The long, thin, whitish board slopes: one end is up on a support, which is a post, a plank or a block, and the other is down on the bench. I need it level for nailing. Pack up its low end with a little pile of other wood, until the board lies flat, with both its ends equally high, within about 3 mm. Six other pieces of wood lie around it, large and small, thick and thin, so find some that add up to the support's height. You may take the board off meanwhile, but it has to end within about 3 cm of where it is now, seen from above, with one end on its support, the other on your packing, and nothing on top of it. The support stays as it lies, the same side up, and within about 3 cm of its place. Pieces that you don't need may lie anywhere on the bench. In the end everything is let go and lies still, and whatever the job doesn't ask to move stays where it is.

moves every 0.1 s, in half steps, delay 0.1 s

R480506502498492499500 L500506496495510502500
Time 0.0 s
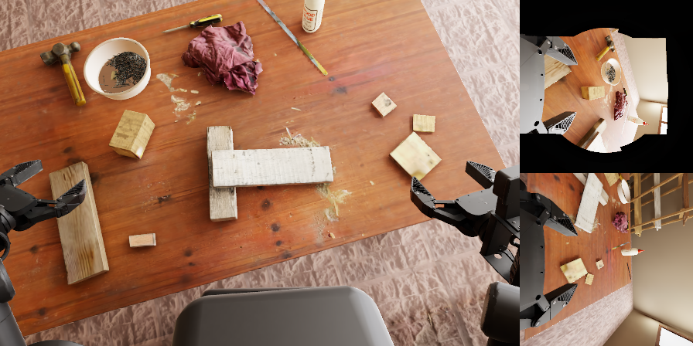C573 R581674311475558577596502529108e581661188 L394677308531559575593497463108e409656191

R460510503494482498500 L499510493490522504500
R432518507491468496500 L495518487483536510500
R414522510488460493500 L492524482477546514500
R393528512487452490500 L489528478475552518500
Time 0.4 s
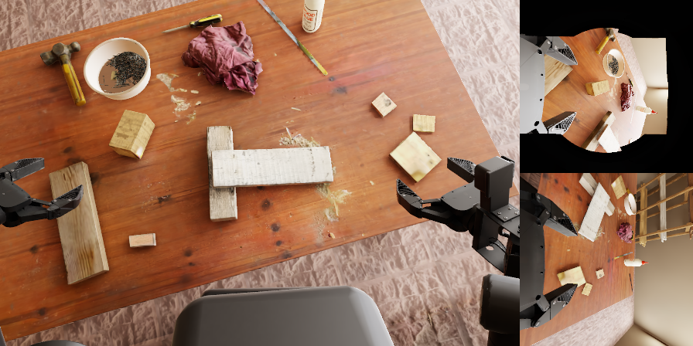C573 R568678312463564567588502547108e590659195 L393679306544569558581498441108e399649193

R380530513487446490500 L489530478476554521500
R378532512486444488500 L488532478479554524500
R379530515489444485500 L488532478481556525500
R378530517492444484500 L488532478482556527500
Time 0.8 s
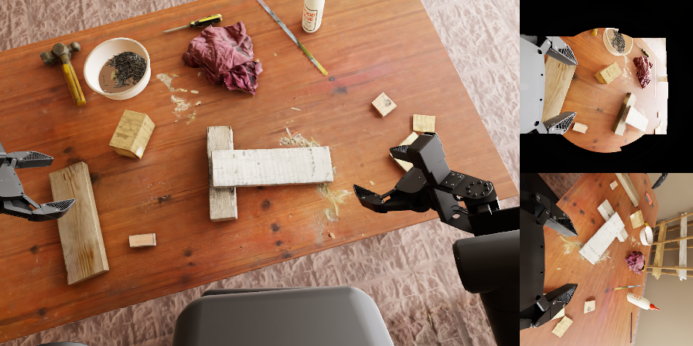C573 R543685314446573542563502578108e602654215 L392685301549583527550498414108e384635201

R378530517492444484500 L487528479486554529500
R380528518494444482500 L489526480490556528500
R380528518497444481500 L489526480494556530500e467432538
R387534518499446482500 L489526480496556531500e472434532
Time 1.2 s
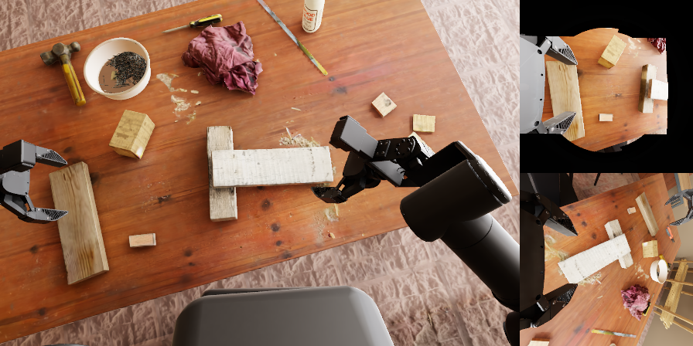C573 R518692316444582514527502596108e603648243 L389690297536593503511499401108e377623209

R391538518501448483500 L487530475498556532500
R417542513502458486500 L488530478503556529500
R437540511503466488500 L491524481506556528500
R465532507502478490500e468484541 L493526480508556527500
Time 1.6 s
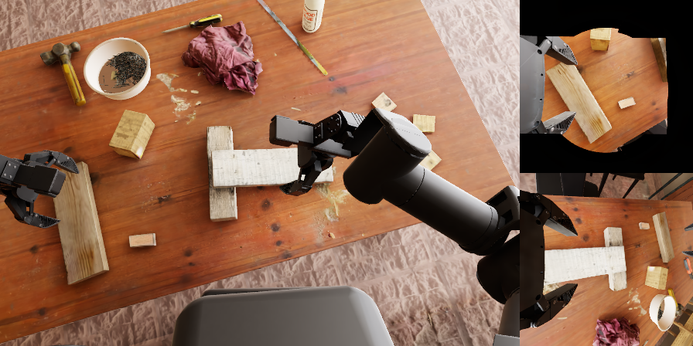C573 R500701318451587498496500600108e593643261 L386696293512599495470499405108e374615212

R476520505500486494500 L493526480513556527500
R491508505501494498500 L494526478515556526500
R495502502 L498524480517556522500
L498524480518556518500
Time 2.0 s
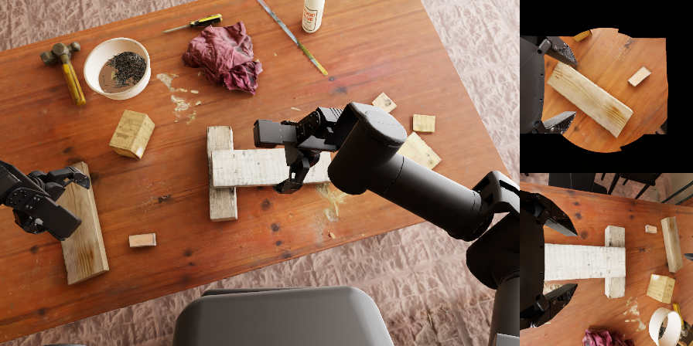C573 R497704318453588495490500600108e590642265 L384701290491599506433499426108e374617207

L495524481521554517500
L497522481521548513500
L499518482520544508500
L497512486515532506500
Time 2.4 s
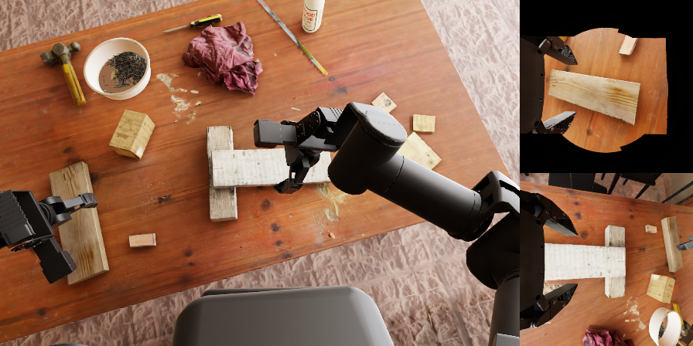C573 R498704319453588495490500600108e590642265 L382705287487596524412500452108e377621198

L498508488509522504500
L501502498506512502500
hold
hold
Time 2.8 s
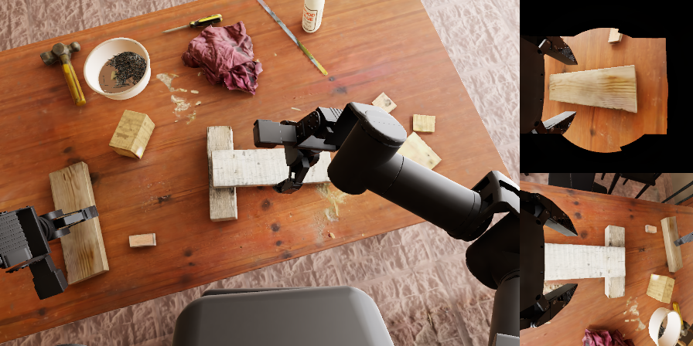C573 R497704319453588495490500600108e589642265 L382707286488594532406500465108e380623192

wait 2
R500510500 L501510498
R500518500 L500518500
R501520498 L503520499
R501514498 L500512500
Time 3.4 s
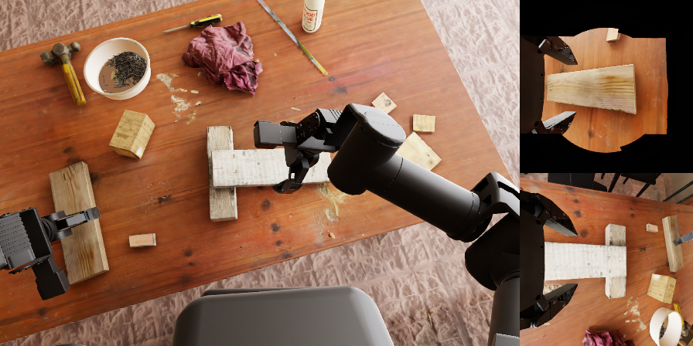C573 R497706319453588496490500600108e589642265 L382710285488594532406500465108e380624192

R501510498 L499508502
R500508500 L498510504
R499508497 L499510502
R501508498 L499510502
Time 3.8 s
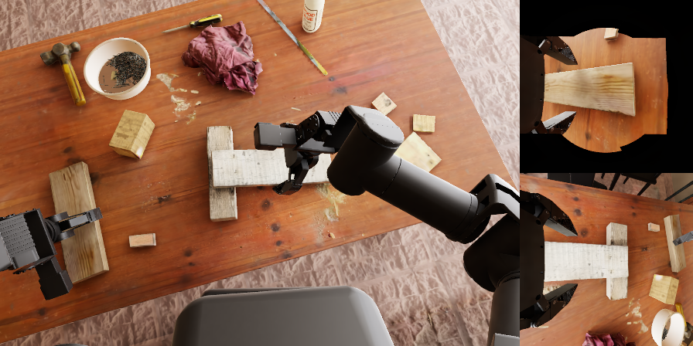C573 R497708319453588496490500600108e589643264 L382712285488594532406500465108e380624192

R501508498 L498508504
R501504498500500500460 L499504502500500500460
R501500498500500500460 L499498502500500500460
R500500500500500500460 L499498502500500500460
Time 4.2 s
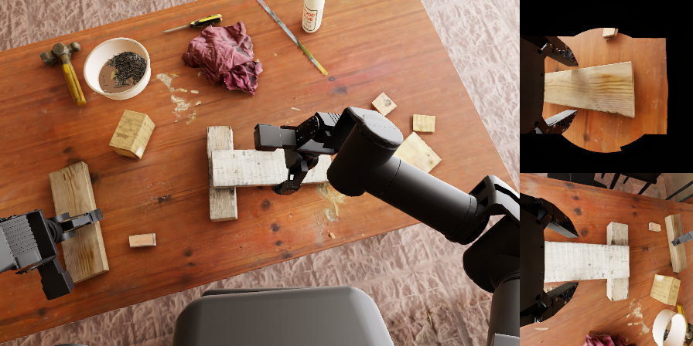C573 R497708319453588496490500600089e589643264 L382713285488594531406500465087e380624192

R500500500501500498460 L499498502502500501460
R500500500501500498460 L498498504502500501460
R500500500500500500460 L501498503500500500460
L501500503500500500460
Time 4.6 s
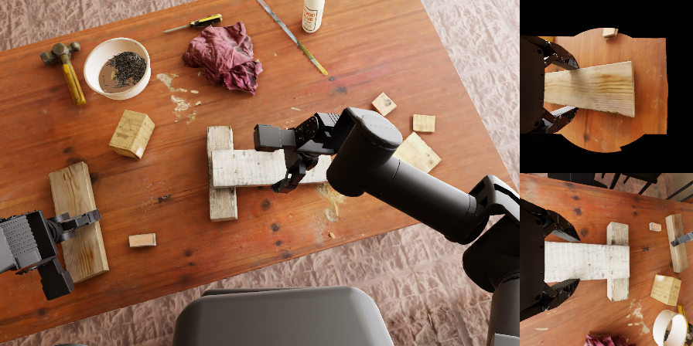C573 R497709319453588496490500600090e589643264 L382713285488594532406500465086e380624192

R500480500 L499478502
R500462500 L497458501
R475446503502500496490 L502438505
R452442502501500492490 L509432504
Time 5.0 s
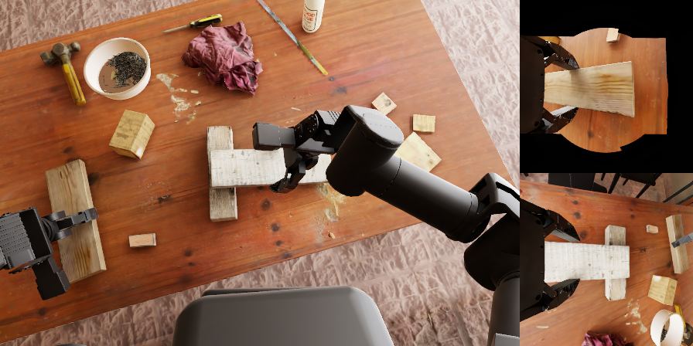C573 R497704318455589495492501600090e585642267 L383706285488594531407500464086e380623192

R407454494504498491490 L526436511
R386474492505498489490 L540444514502504501490
R386492488502496490490 L556458517502506501490
R402502492502498490490 L561468519
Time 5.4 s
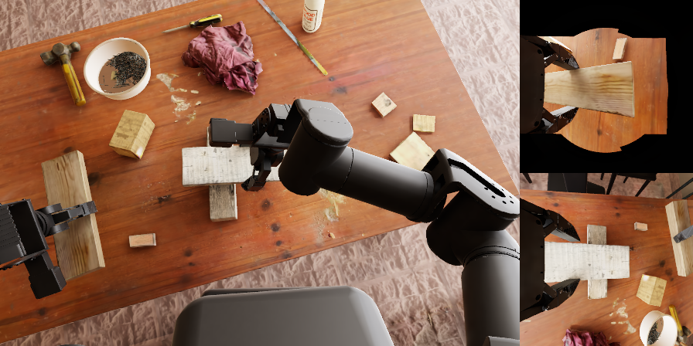C573 R476698316462592496490500600090e570639275 L390694287488594532406500466086e378620194

R436516497501500492490 L570480518500506500490
R460524498500500494490 L572488519500508500490
R486526503 L571492516500506500490
R494520500 L571494516500506500490
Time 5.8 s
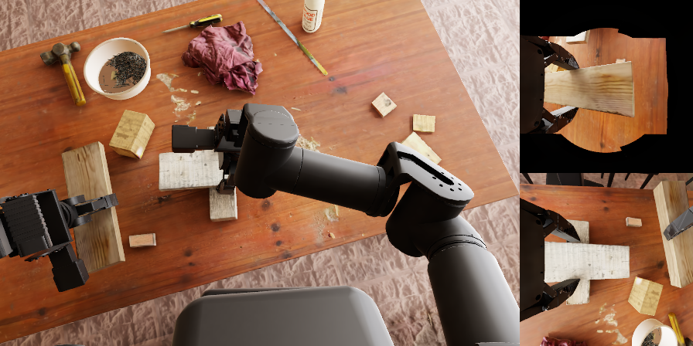C573 R467702316466594496491500600090e557639277 L404691291489594532405500468086e376618200

R500516500 L553496513
R500512500 L537496509
R497506501500500500519 L517498505
R498504499500500500519 L508498501
